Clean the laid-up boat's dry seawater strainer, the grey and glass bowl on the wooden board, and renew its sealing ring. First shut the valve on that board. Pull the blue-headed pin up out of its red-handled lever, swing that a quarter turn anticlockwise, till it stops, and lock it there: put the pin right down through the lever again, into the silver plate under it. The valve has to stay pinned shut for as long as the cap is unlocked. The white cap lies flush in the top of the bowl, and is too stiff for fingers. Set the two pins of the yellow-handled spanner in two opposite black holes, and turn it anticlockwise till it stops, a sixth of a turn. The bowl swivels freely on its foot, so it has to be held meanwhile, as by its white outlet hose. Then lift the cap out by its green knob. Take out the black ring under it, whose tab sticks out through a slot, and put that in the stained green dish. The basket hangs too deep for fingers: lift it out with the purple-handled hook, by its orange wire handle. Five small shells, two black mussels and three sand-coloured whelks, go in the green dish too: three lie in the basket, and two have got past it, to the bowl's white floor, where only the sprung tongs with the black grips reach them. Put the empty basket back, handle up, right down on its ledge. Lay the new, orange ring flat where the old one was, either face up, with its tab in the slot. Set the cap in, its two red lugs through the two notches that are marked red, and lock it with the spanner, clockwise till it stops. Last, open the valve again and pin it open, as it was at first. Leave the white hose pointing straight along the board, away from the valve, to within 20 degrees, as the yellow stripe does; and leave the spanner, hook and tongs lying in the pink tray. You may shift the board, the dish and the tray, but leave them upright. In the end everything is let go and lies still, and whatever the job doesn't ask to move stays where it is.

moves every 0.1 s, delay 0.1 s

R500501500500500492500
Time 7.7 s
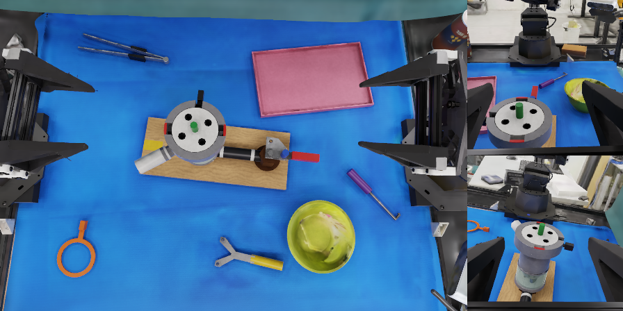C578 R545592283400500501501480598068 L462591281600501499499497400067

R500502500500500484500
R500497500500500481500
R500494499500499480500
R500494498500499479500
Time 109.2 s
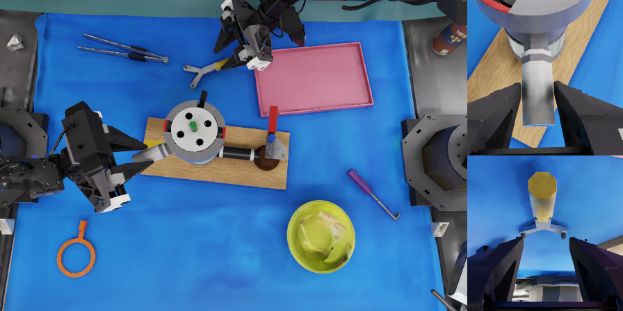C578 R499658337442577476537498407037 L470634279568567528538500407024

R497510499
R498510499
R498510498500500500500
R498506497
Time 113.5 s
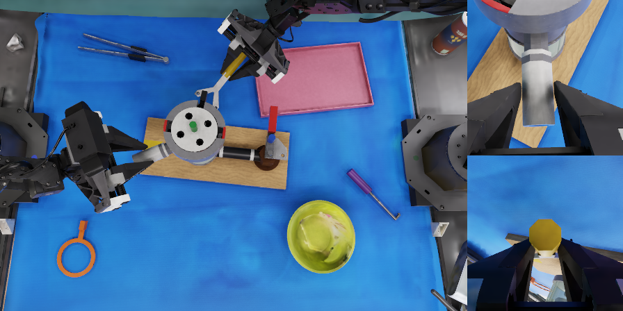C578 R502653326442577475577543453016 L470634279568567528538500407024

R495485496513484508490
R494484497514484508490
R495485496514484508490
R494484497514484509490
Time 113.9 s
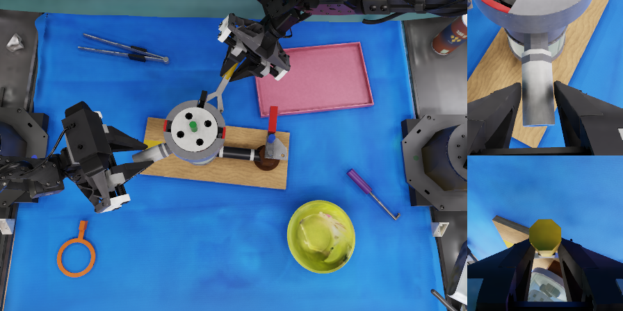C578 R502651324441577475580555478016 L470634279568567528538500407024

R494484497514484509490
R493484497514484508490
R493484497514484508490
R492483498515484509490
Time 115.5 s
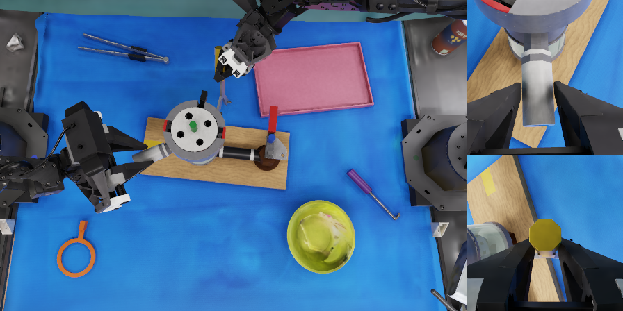C578 R498642320439575474536555575016 L470634279568567528538500407024

R487477503515484510490
R487478504515484510490
R487478504515484510490
R488480504515485510490
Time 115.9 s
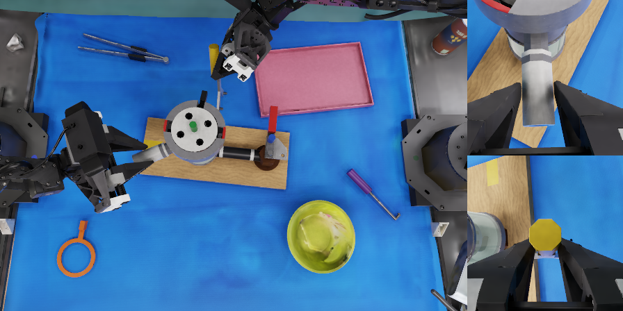C578 R497639320439575474514542590016 L470634279568567528538500407024

R489481503514485509490
R491483504509491506490
R492485503504496504490
R492487503501499504490
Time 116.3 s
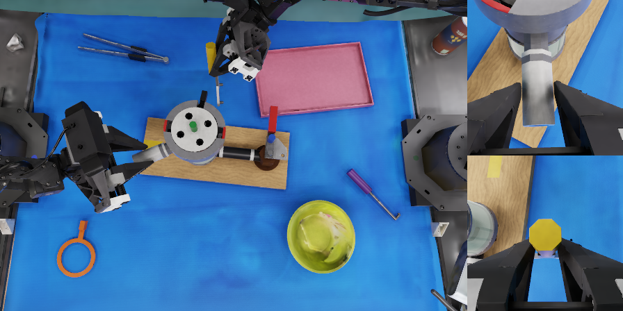C578 R496637320438575474497530595016 L470634279568567528538500407024

R492488502501500504490
R492488503500501504490
R492489503500501503490
R494491503
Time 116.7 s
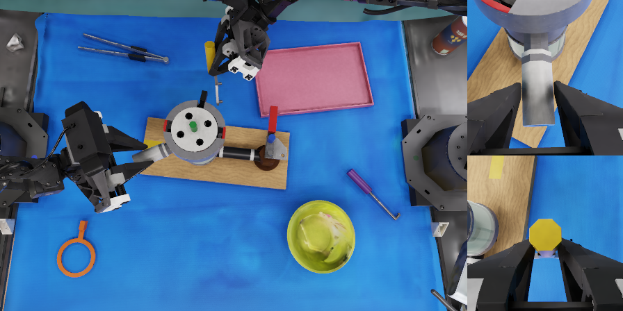C578 R495636320438574474496530595016 L470634279568567528538500407024

R496494501
R498497500
R499498500
hold
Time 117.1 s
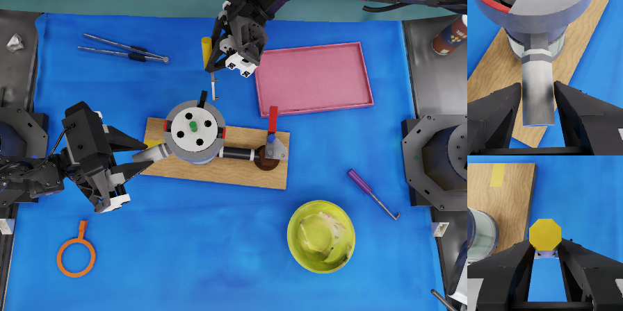C578 R494634321436573475495529596016 L470634279568567528538500407024

hold
R498497504506495503490
R495496506511489506490
R495495507514485507490
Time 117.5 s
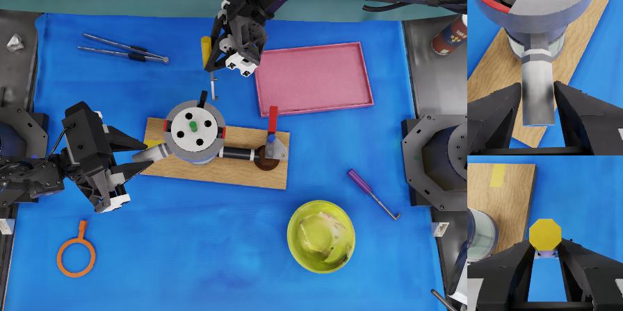C578 R493633321436572475491526596016 L470634279568567528538500407024

R496497508514485506490
R496502508514485505490
R497505510514485504490
R494515521509491502490
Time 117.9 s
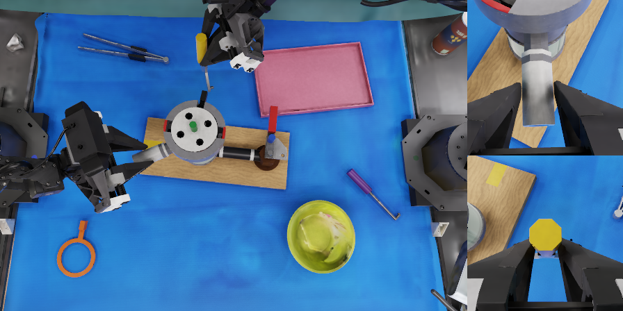C578 R491630322434571475470506595016 L470634279568567528538500407024

R490523532504496500490
R490526534
R495523524497501504490
R499519512495501511490
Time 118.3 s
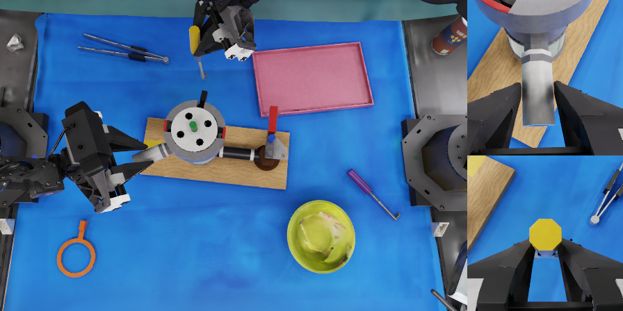C578 R487635330434570474464500593016 L470634279568567528538500407024

R501519505492501515490
R504523503491502515490
R504522504490503515490
R504521503489503515490
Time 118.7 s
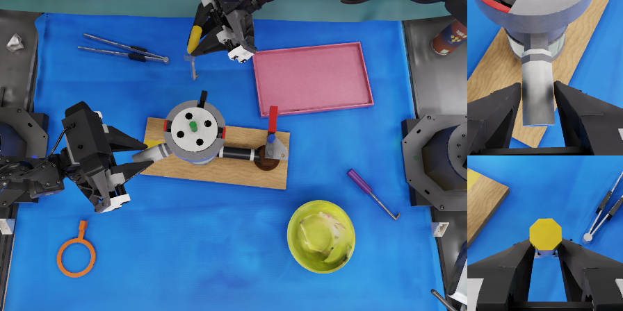C578 R485638331422554470462497592016 L470634279568567528538500407024

R504521502489502515490
R505522502489502516490
R505518502492502510490
R506513502495501503490
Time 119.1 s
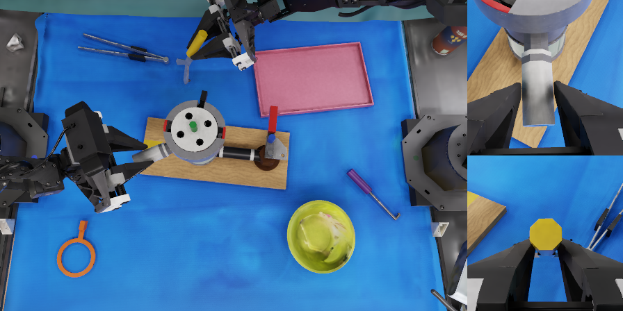C578 R485642331412534466463497593016 L470634279568567528538500407024

R506511501497501499490
R506511500
R506518500497500498490
R506525500498500498490
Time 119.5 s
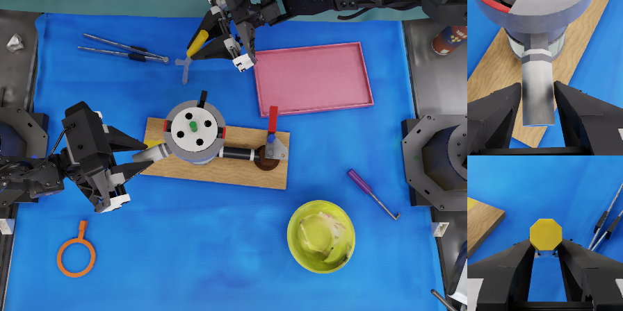C578 R485642332411531466464499593016 L470634279568567528538500407024

R509522502500500494490
R513517504502501491490
R516515505504501487490
R516510506505500486490
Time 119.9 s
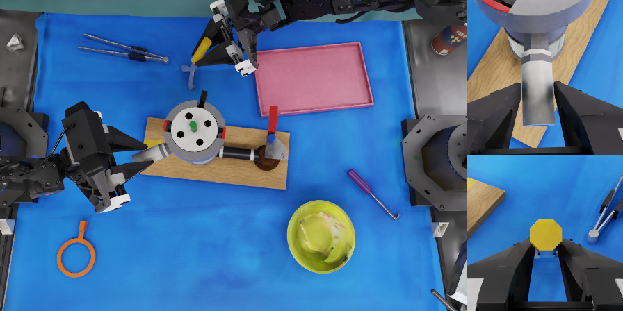C578 R487649332414538467464500593016 L470634279568567528538500407024

R516508506506500485490
R516511505506500485490
R515514506506500484490
R515518505506500484490
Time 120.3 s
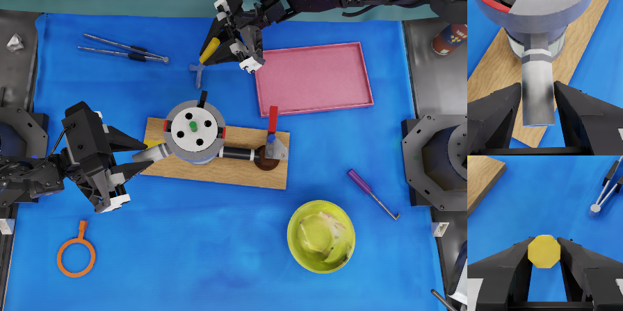C578 R491650333421552469464501593017 L470634279568567528538500407024

R515521506507499484490
R514524506507500483490
R513527505508499483490
R512528503507499483490
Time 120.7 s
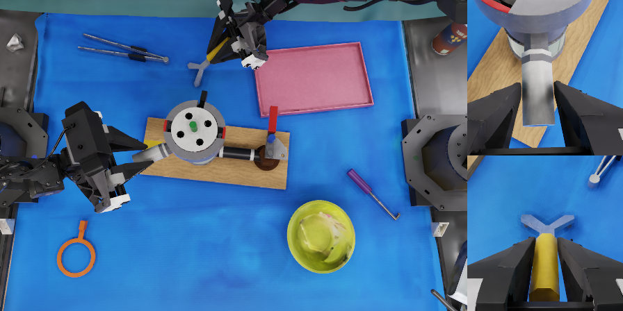C578 R495653336430567474465501594017 L470634279568567528538500407024

R508525499507498484490
R506524497505498486490
R504521496504498488490
R503519496504498490490
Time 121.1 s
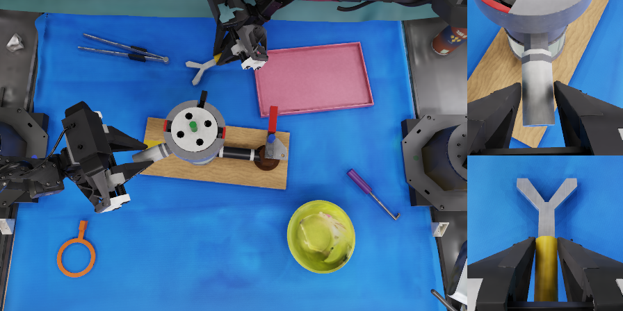C578 R497658337442579479466500594017 L470634279568567528538500407024

R503519495503498490490
R502518495503498490490
R502517496503498491490
R502512496502498494490
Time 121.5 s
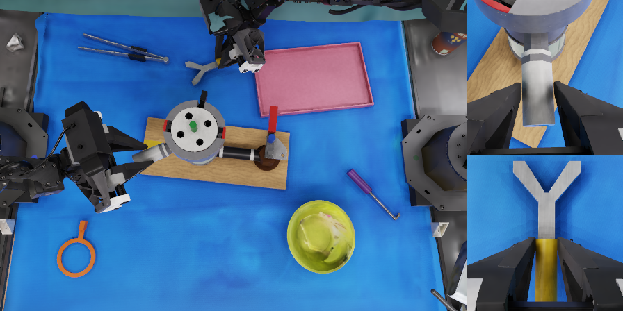C578 R498662337450585482465500594017 L470634279568567528538500407024

R501509496501499496490
R501508496
R500507496
R500507495
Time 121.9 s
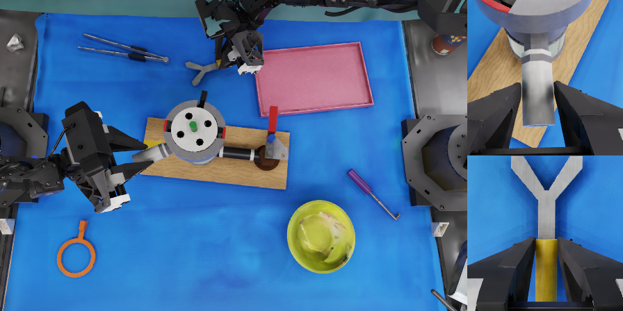C578 R498663337453587483465500594016 L470634279568567528538500407024

R501507496
R501506496
R500504496
R500503497
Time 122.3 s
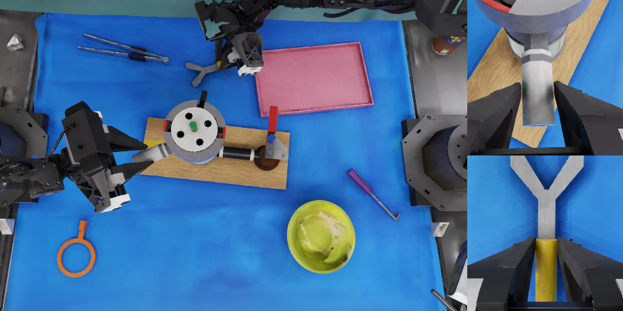C578 R498664337454587482465500594016 L470634279568567528538500407024

R500502498
R500501498
R501502499
R501502499
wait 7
R501501500500500500514
R501501501500500500509
R501501501500500500506
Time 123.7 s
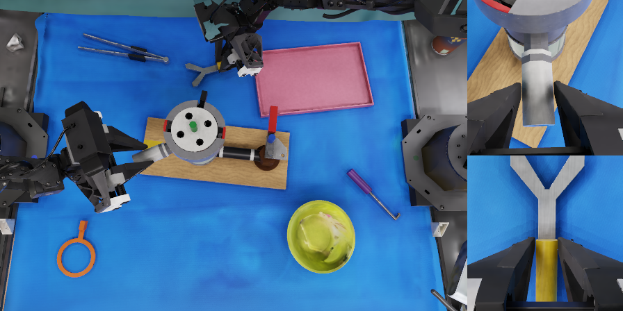C578 R499665336455587482464501593021 L470634279568567528538500407024

R500496504
R501497507
R502498508500502501500
R502498508
R502497508
R502497508501502501475
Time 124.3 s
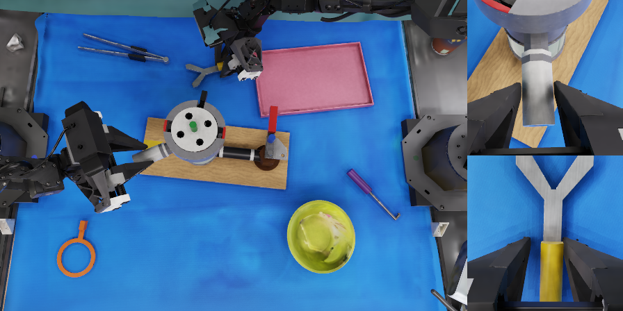C578 R499666335456588481464502593025 L470634279568567528538500407024

R502497508501502501475
R501497506500502501485
R502498506500501501485
R502497506500501501485
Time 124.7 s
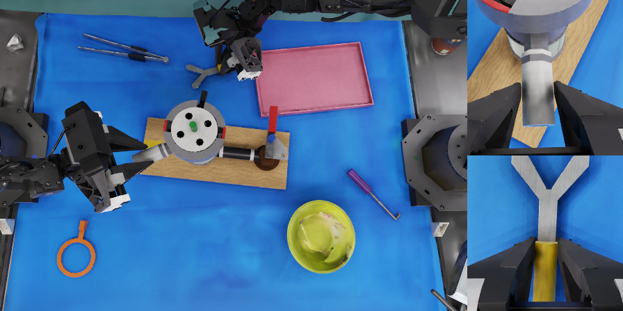C578 R498666335455587481464502593015 L470634279568567528538500407024

R502498506
R502498505
R501498505
R501498504
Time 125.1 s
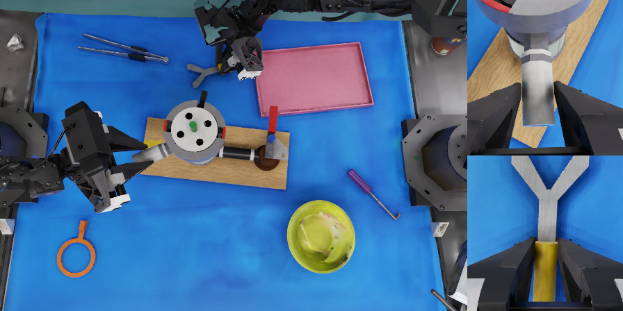C578 R499666336455587481465502594015 L470634279568567528538500407024

R500498503
R500498501
hold
hold
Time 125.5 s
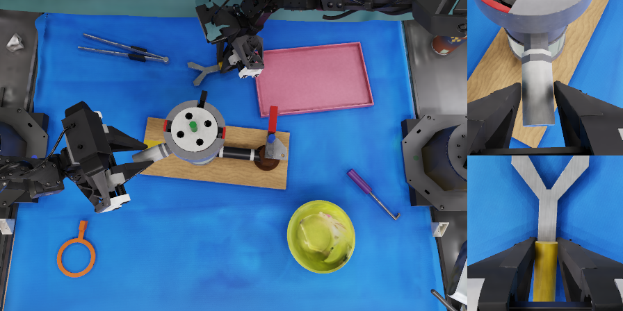C578 R499666337455587482465501594015 L470634279568567528538500407024

hold
R499498500
R499498500
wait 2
R499498500
R499498500
hold
R495476497501504501490
R491454494502508501490
R490443487501514499490
R490443478499517497490
R490448472499518496490
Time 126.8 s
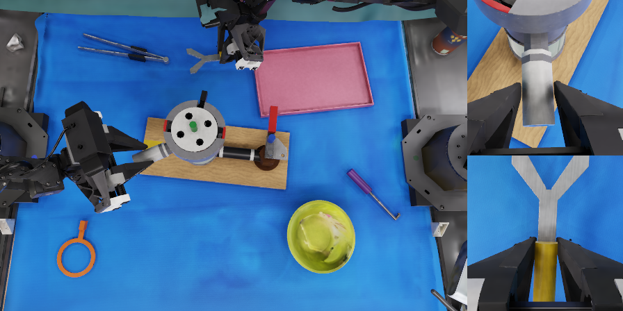C578 R499654336455589488480503598015 L470634279568567528538500407024

R491450471499519496490
R491450471499519496490
R492449472500519497490
R492451470500519498490
